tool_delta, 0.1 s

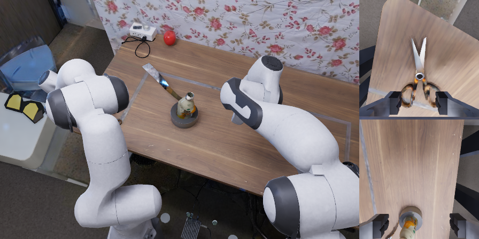R 219 948 605, -19 98 7, -33 0 -94, 78. L -414 1151 718, 42 91 3, -8 1 100, 44. Camera 1225, 0 86 50, 100 0 0

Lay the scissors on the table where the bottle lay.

R500500500500500500501 L509501519499500498501
